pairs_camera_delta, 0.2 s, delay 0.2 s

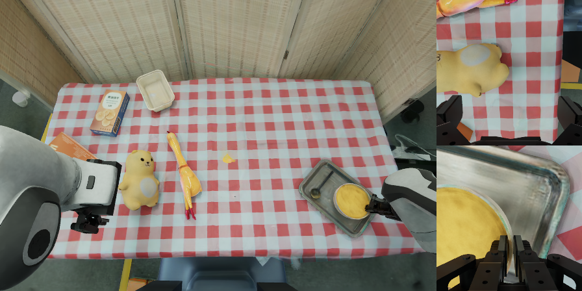R 491 203 748, -15 29 95, 86 51 -2, 7. L -255 126 543, 2 37 93, -2 93 -37, 85. Camera 864, -2 -38 -92

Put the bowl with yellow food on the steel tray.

R: position x=+15 y=+5 z=+8 rotation rx=-0.1 ry=-0.1 rz=-0.1 grip=-7
